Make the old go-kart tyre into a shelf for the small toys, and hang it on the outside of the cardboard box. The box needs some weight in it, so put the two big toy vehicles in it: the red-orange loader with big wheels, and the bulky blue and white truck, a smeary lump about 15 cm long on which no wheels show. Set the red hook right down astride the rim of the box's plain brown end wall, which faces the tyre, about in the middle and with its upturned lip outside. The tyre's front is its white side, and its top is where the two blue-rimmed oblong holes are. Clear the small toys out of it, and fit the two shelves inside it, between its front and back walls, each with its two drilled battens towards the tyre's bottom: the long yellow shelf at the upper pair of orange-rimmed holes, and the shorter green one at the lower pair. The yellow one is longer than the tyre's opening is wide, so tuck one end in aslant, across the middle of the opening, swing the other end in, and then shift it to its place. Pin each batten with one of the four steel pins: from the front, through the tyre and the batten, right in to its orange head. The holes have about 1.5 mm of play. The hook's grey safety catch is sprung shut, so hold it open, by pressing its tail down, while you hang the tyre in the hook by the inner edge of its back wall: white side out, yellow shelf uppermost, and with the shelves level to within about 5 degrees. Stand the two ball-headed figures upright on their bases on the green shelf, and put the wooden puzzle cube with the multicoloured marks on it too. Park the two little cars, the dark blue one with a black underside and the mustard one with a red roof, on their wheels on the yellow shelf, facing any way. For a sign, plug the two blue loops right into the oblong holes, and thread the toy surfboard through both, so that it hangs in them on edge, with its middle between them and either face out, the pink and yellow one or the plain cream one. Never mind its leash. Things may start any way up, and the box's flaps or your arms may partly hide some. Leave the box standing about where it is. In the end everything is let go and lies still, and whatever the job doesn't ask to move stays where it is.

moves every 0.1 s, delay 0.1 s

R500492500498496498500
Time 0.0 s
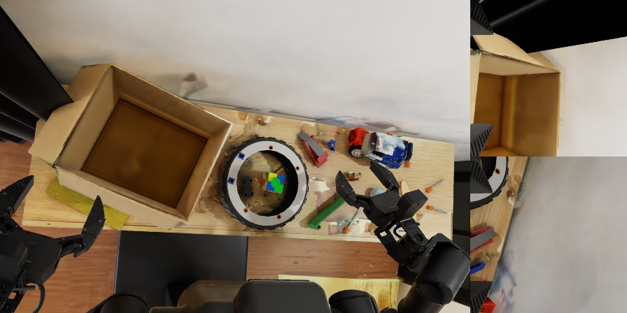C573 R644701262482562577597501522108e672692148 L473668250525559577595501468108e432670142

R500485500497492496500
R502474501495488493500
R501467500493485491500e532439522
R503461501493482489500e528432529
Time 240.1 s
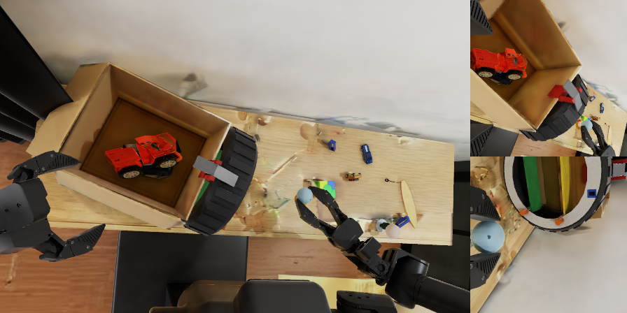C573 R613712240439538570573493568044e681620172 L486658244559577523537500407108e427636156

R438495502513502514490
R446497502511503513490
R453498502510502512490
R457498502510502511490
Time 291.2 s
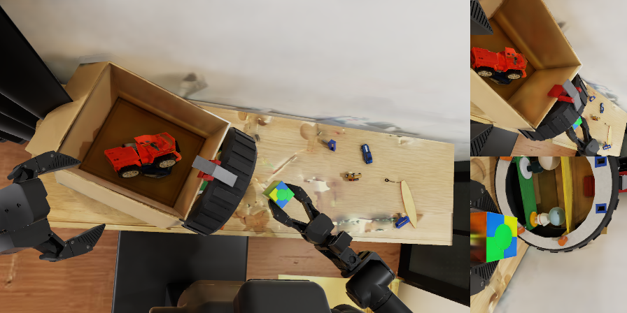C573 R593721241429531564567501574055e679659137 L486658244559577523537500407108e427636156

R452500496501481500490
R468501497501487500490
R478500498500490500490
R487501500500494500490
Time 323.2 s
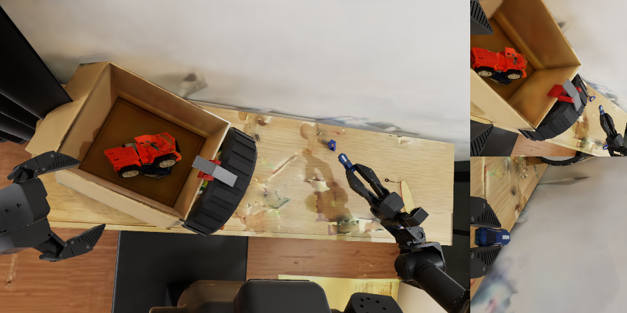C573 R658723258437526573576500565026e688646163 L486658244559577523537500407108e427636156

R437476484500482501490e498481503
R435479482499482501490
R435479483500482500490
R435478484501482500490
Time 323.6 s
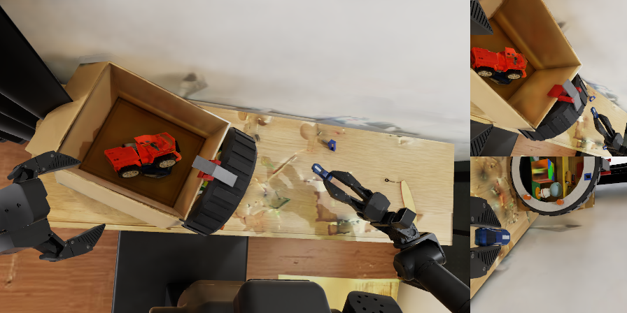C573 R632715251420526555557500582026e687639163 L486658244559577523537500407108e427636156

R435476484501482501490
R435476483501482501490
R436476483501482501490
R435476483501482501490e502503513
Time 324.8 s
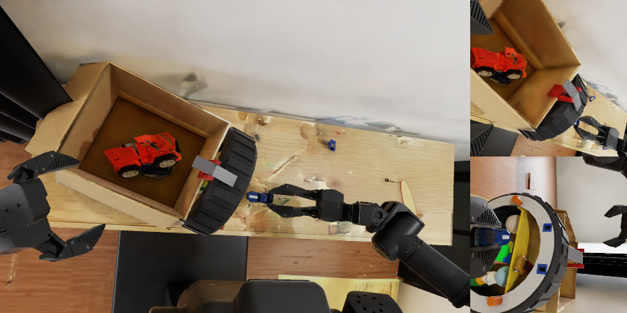C573 R581698238404526510510499599026e688642169 L486658244559577523537500407108e427636156

hold
hold
R490499501
R481498502500499501490
R476496501
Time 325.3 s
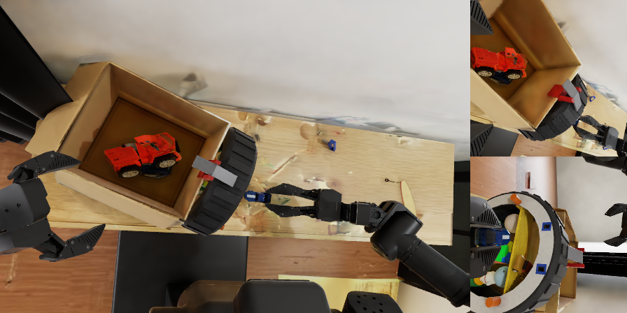C573 R578698238404526510511499599026e688643170 L486658244559577523537500407108e427636156

R476496502
R476497502
R476497501
R476497501
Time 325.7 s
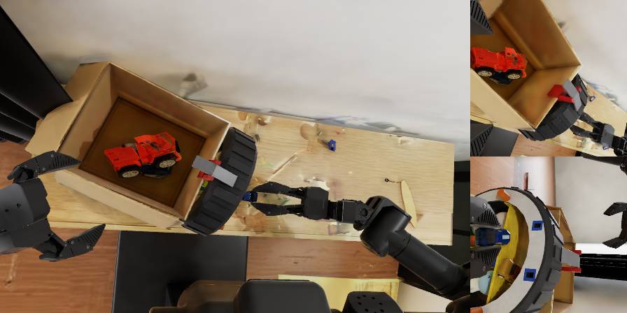C573 R569697239404525510510500599026e688651174 L486658244559577523537500407108e427636156

R477497501
R486497501
R488497500
R487499501
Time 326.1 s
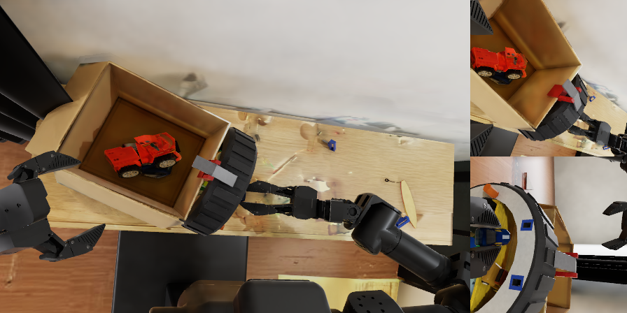C573 R562697240404525510510499600026e688657178 L486658244559577523537500407108e427636156

R486498500
R490498501
R492499501
R493499501
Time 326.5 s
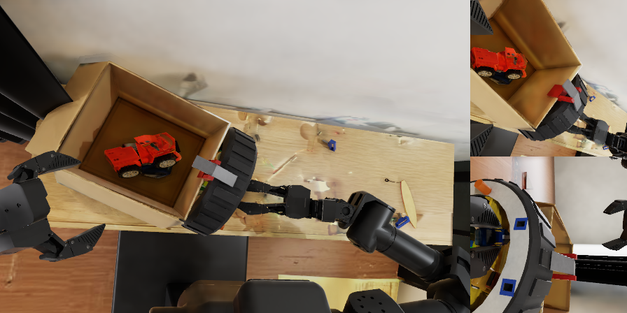C573 R557696240404525510510499600026e687662180 L486658244559577523537500407108e427636156

R494499500
R495499500
R496500500
R496501500
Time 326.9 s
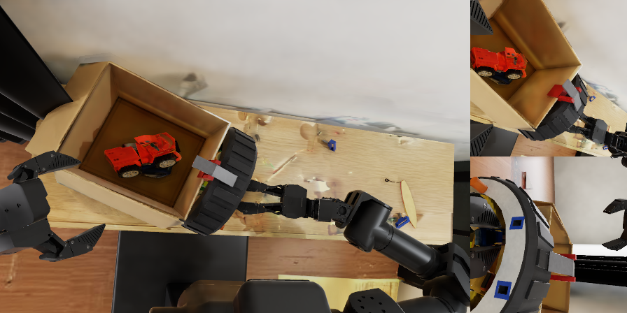C573 R555696240404525510510499600026e686664182 L486658244559577523537500407108e427636156

R496503500
R497503500
R499502500
hold
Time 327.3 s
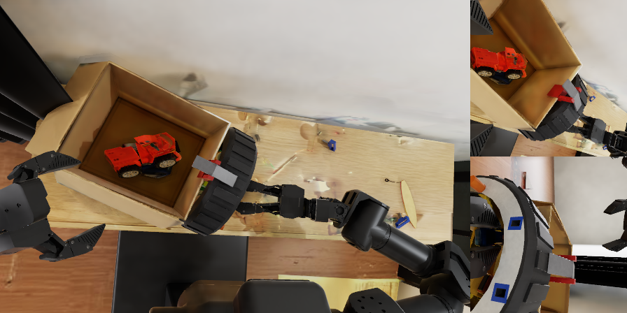C573 R554697240404525509509499600026e686665182 L486658244559577523537500407108e427636156

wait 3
R500501500500500500514
R500501500500500500510
R500501500500500500508
hold
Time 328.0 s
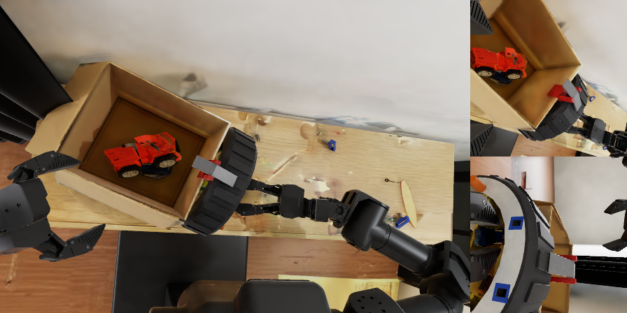C573 R554697240404525509509499600033e686665182 L486658244559577523537500407108e427636156

hold
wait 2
R506500499
R513500499
R516502499
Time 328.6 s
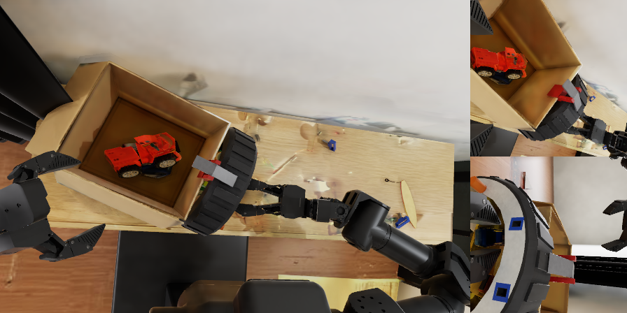C573 R554696240403524509509499600034e686665182 L486658244559577523537500407108e427636156

R516502499
R520502498
R523502497
R528503497
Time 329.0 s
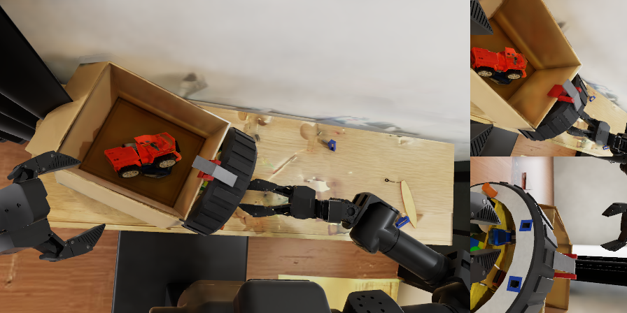C573 R561696240403524509509498600034e688658178 L486658244559577523537500407108e427636156

R528503497
R525504499
R514502499
R512502499
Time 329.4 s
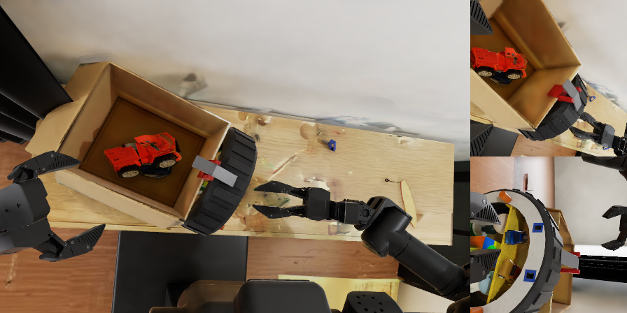C573 R572697239404525509509498600034e688649173 L486658244559577523537500407108e427636156

R512500498
R513502499
R510501499
R508501500
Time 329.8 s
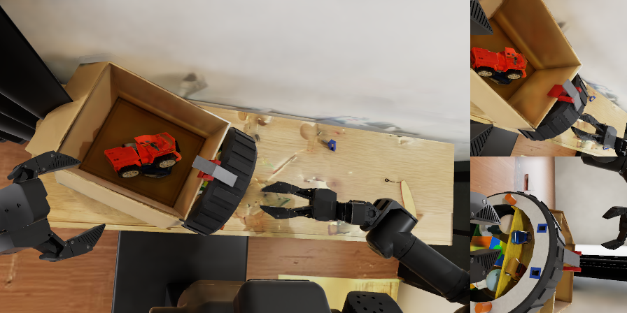C573 R576697238403524509509498600034e688646171 L486658244559577523537500407108e427636156

R507500500
R506500499
R506500499
R506500499
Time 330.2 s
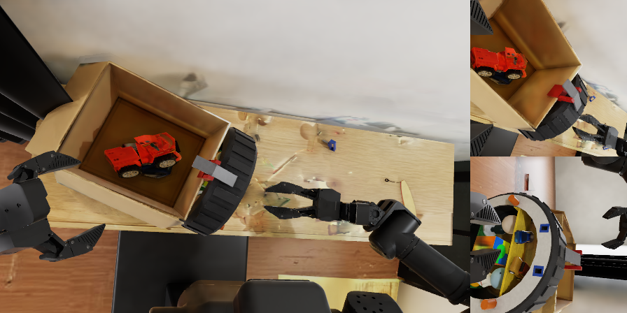C573 R579697238404525509509498600034e688644170 L486658244559577523537500407108e427636156

R506501500
R503501500
hold
hold
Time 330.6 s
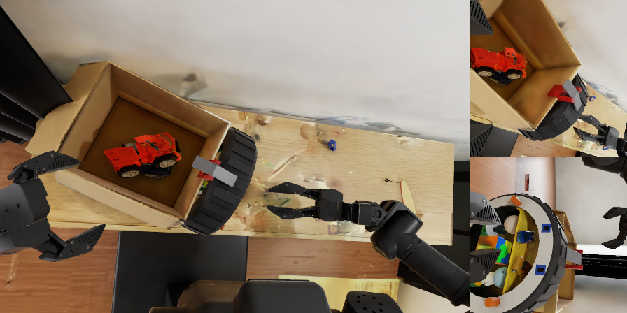C573 R580698238404525509509499600034e688643170 L486658244559577523537500407108e427636156

hold
R508502503499502499505
R516506505499503498505
R527511509499505496500
R534514512498506496500
R546518516497508494500
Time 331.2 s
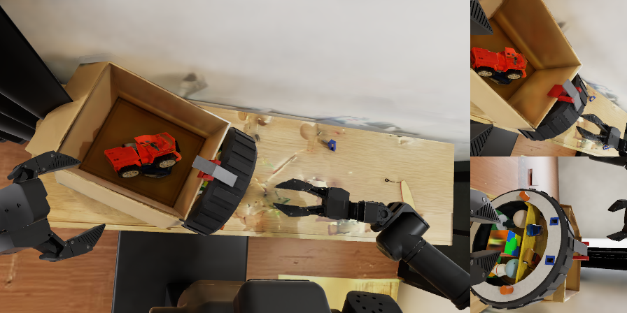C573 R588700240405528514514500599038e687639168 L486658244559577523537500407108e427636156

R554522519497509493500
R557523520497510493500
R556523520497510493500
R557523519497510493500
